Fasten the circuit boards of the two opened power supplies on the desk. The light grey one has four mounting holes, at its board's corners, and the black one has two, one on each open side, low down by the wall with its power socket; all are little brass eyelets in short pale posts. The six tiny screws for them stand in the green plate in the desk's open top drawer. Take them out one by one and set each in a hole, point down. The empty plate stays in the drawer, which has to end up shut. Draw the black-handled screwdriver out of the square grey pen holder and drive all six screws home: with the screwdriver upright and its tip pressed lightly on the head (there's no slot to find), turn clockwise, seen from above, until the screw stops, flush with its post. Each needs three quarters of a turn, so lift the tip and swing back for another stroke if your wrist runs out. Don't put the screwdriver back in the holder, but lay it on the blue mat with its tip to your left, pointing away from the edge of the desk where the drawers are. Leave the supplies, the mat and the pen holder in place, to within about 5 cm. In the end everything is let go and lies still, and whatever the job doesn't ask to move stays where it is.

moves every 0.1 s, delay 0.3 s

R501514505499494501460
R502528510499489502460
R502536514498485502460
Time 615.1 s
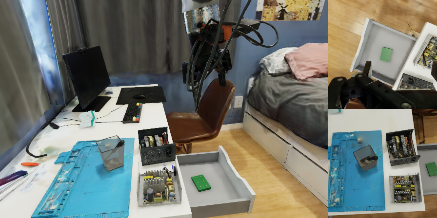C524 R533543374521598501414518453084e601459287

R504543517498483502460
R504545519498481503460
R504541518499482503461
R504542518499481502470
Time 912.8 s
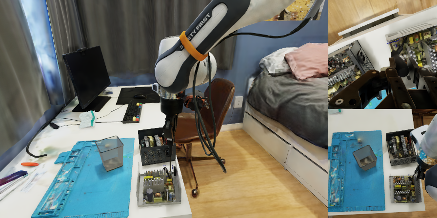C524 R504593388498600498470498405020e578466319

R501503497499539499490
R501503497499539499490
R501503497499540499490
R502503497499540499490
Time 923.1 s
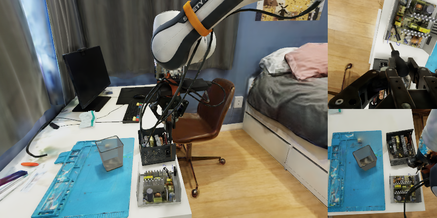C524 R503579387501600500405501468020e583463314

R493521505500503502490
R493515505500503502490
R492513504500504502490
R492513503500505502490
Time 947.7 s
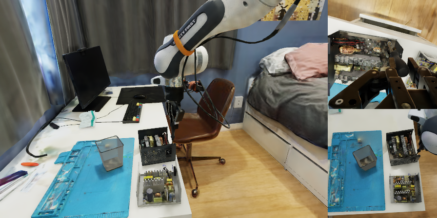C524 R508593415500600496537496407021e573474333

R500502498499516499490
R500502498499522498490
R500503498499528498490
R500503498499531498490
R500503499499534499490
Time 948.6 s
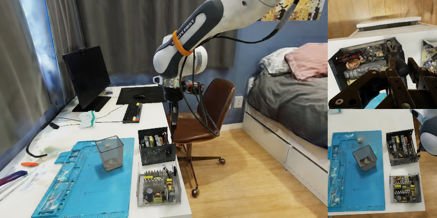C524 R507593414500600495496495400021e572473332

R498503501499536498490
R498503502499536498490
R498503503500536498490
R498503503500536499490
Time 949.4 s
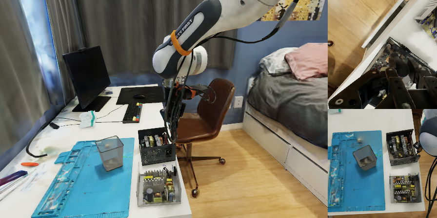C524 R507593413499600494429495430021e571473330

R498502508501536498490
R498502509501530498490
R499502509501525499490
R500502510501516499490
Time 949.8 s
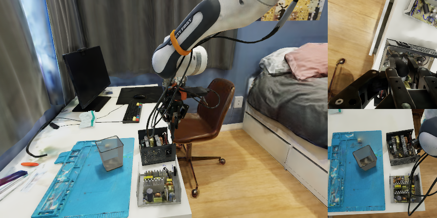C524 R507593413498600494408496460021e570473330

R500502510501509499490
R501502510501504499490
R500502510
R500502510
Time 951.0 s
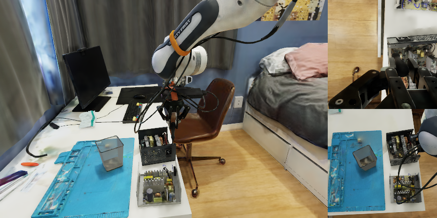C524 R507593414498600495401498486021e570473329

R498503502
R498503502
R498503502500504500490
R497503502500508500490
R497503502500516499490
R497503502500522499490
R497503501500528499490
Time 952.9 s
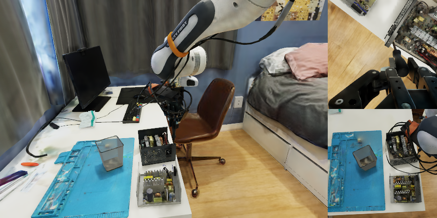C524 R508593416499600497435501576021e567474328

R494503498499536500490
R494503498499536500490
R494503498499536499490
R495503498499536499490
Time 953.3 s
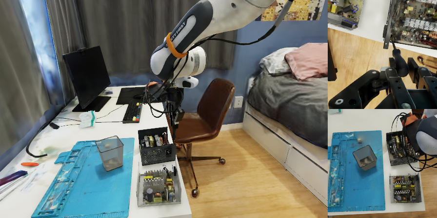C524 R508593417499600498467502595021e566474327

R496503499498536499490
R496503499498530500490
R496503499499525500490
R496503500499515500490
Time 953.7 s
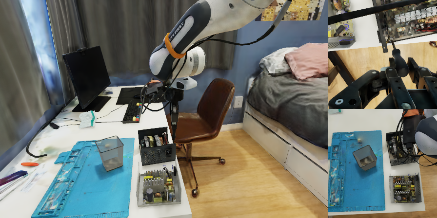C524 R508593417499600498505502600021e565474326

R496503499499508500490
R496503499499504500490
R496503499
R496503499
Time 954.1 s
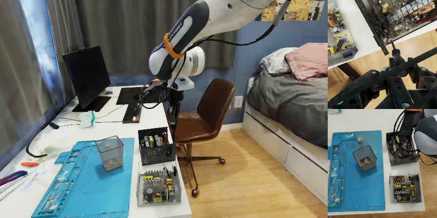C524 R508593417499600498528502596020e564475325

R496503499
R496503499
R496503499
R496500499
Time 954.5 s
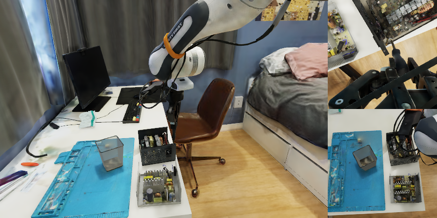C524 R508593417499600498530502595020e564475325

R496498499
R496493499
R496488499
R496473499
R496458499
R495440498499491500490
R494426494499483501490
R494424488499476501490
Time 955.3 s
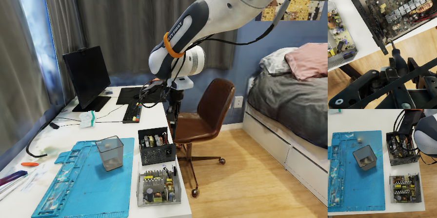C524 R508591417500600499531501595020e564474325

R495428483499472501490
R497452477499475501490
R497474474499480501490
R498491473499484501490
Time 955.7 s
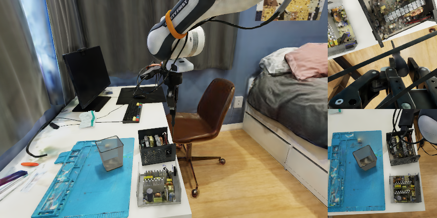C524 R507577419501600500522500598020e568472323

R499498474499487501490
R499498477499489502490
R498496480500490502490
R498494482500490503490
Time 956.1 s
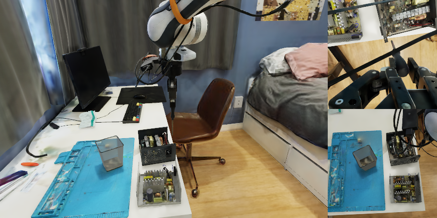C524 R506568414502600500502500600020e573468320

R497493482500490503490
R497493483500490503490
R497491485500470503490
R497490488500449503490
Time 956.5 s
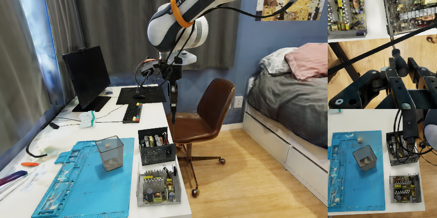C524 R507571410503600500497500600020e574467319

R497489490499434503490
R498489493499427503490
R499489495499424503490
R500489495499422503490
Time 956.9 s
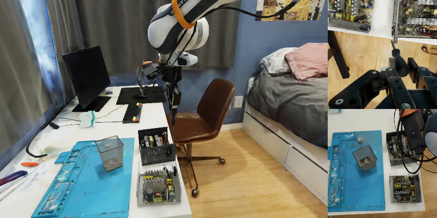C524 R506571408503600500468501595020e575467318

R500489495499422503490
R499488494500422503490
R499488495500422503490
R499488495500421503490
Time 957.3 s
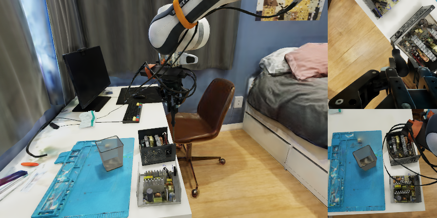C524 R506572408503600499412503548020e576467319

R499488495500421503490
R499488495500421503490
R499488496500421503490
R499487496501421503490
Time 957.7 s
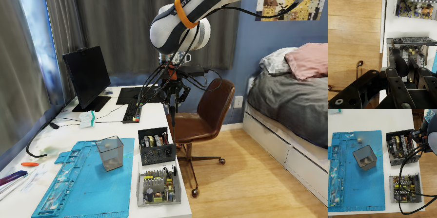C524 R506572408502600499404502473020e577466320

R499487496501421502490
R499487497501422502490
R499487497501422502490
R499486497500422503490
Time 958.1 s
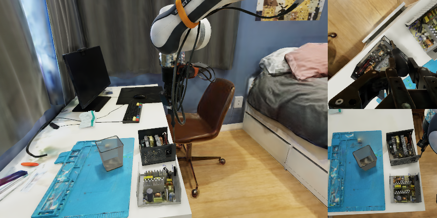C524 R506572407502600499450500413020e578466320

R499486497500422503490
R499486497501421502490
R499485497501421502490
R498485497501421502490
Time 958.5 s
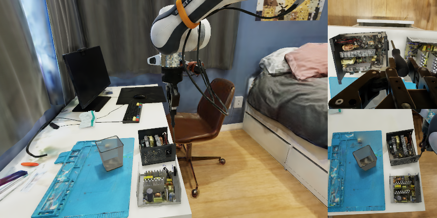C524 R506572407502600499525498403020e578466321

R498485497500422502490
R499485497500422502490
R499484497501444502490
R499484497501466502490
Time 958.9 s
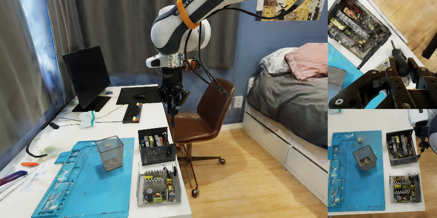C524 R506573407502600499586498449020e579466322

R499484497501482502490
R499484496501489502490
R499485496501493501490
R499485496501494501490
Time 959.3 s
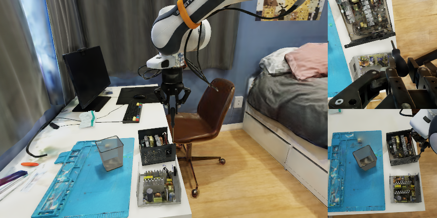C524 R506573407501600499600499497020e579466322

R500487496501496501490
R501491497
R503496497
R503500498
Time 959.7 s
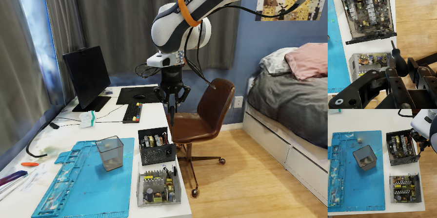C524 R505570407500600500600500503020e580466321

R502502499
R500503499
hold
hold
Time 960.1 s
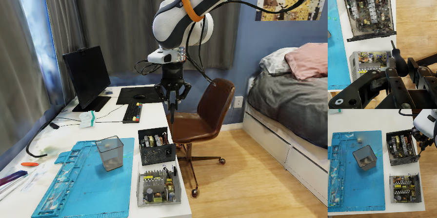C524 R506568406500600500600500505020e581465320

hold
R499500502
R499500502
R499500502
R499500502
R499500502
R499500502
R499500502
R499500502
R499500502
R499500502
R499502516498502500490
R500505531496504499490
R500506530496504499490
R497515524496504500490
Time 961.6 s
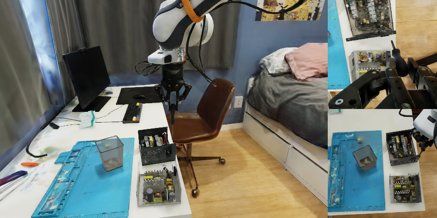C524 R506568406500600500600500505020e581465321

R494522514496503501490
R493532505497504501490
R493536501498504501490
R493529500499504502490
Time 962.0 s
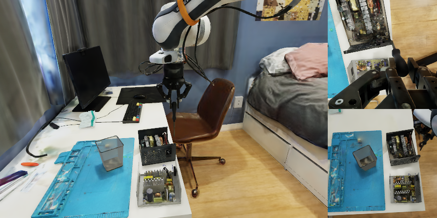C524 R508570414502600499600498501020e578468325

R493527500499505502490
R494524499500505503490
R494522498500505503490
R495520497500505503490
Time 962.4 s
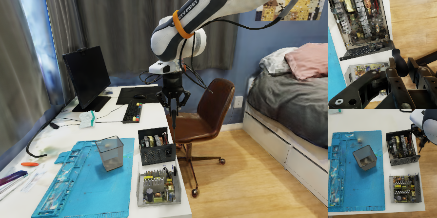C524 R508579416503600497600497499020e575471329

R496518497500504503490
R496512497500504503490
R496510496500505503490
R496509496500506503490
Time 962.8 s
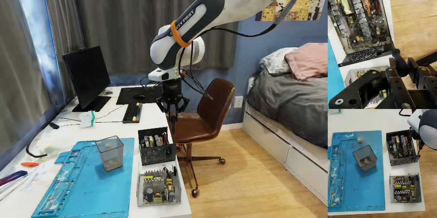C524 R507586416503600496600496495020e573473332

R496510496500507503490
R497509496500506503490
R497510496500506503490
R497510496500507502490
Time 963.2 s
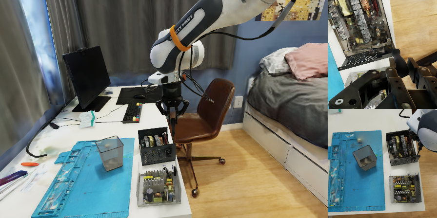C524 R507589416503600496600497492020e572474332

R497508497501506502490
R496505497501505502490
R496504497501503503490
R497502496500502503490
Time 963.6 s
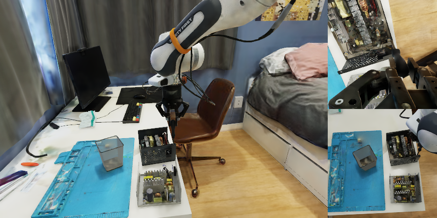C524 R507591416503600496599497488020e572474333

R497502496500502502490
R497502496500502502490
R498502496
R498501496
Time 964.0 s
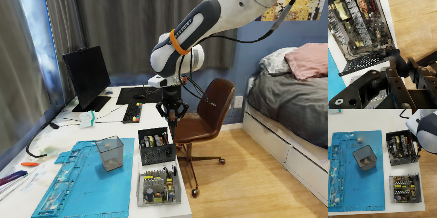C524 R507591416503600496599497486020e571475333

R499500497
R499498497
R499497498
R499498498
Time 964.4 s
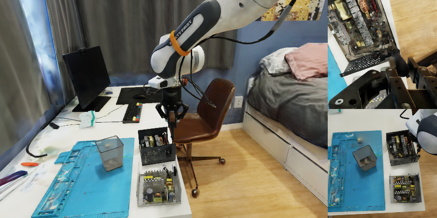C524 R506592416501600496599498485020e571475333

R500498498
R501498498
R501499499
hold
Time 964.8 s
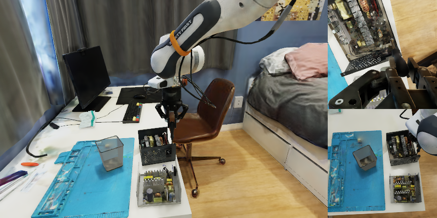C524 R506592416501600496599498485020e571474333

hold
hold
hold
R500501501500501500490
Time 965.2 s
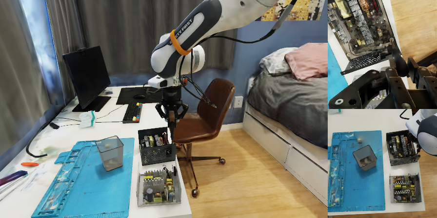C524 R506592415501600496599499485020e572474333

R500502501500502500490
hold
hold
hold
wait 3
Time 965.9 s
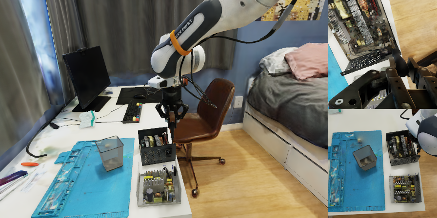C524 R506592415501600496599498483020e572474333

hold
hold
R500502501500502500490
R500503501
R500503501
R500502501
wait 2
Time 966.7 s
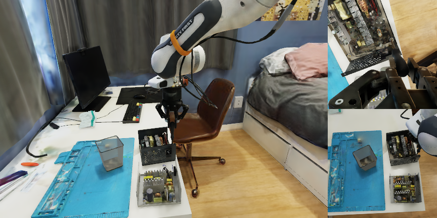C524 R506592415501600496598499482020e572474333

hold
R499501501500502500490
R499502501500503500490
R499502500
R499502500
R499502500
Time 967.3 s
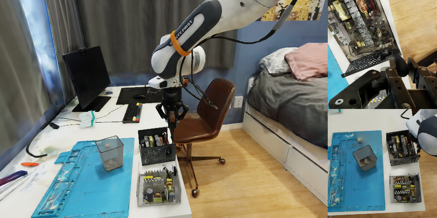C524 R506592415501600496598499480020e572474333

R499502500
R499502500
R499502500
R499502500
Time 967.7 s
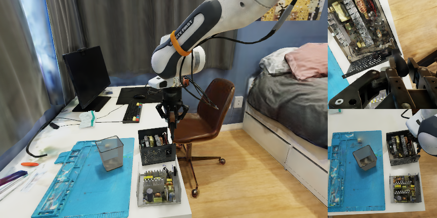C524 R506592415500600496598499479020e572474333

R499502500
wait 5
R500502500500503500490
R500502500500506500490
R500502500500511499490
R501502499500515499490
R501502499500519499490
R502502498500522499490
R502502498500524499490
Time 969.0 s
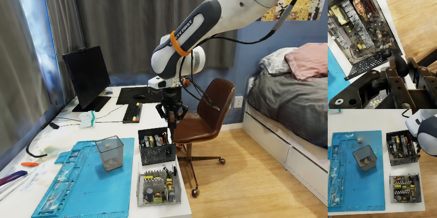C524 R506593415500600496596499471020e571474333

R503502498500525499490
R503502497500525499490
R504502497500525499490
R504502497500524499490
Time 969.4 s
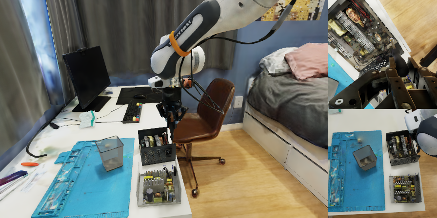C524 R506593415500600497587498451020e571474332

R504502497500524499490
R504503497499525499490
R504503497499525499490
R504503497499521499490
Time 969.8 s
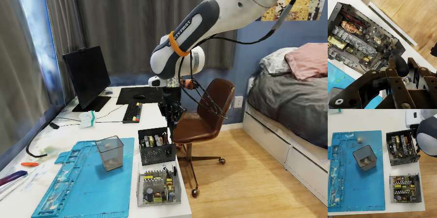C524 R505593415500600497571498430020e570474332

R504503497499517499490
R504503497500511499490
R504503497500506499490
R504503497500503499490
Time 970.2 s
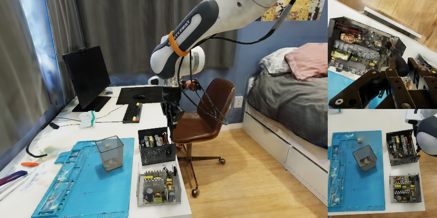C524 R505592415499600497553497415020e570474331

R505503497
R505503497
R505503497
R505503497
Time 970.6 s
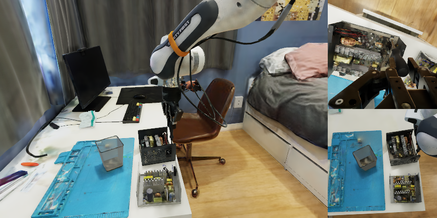C524 R505593415499600497547497412020e570474331

R505503497
R505502497499504499490
R505502497499508499490
R505503497499516499490
R505503497499522499490
R505503497499527498490
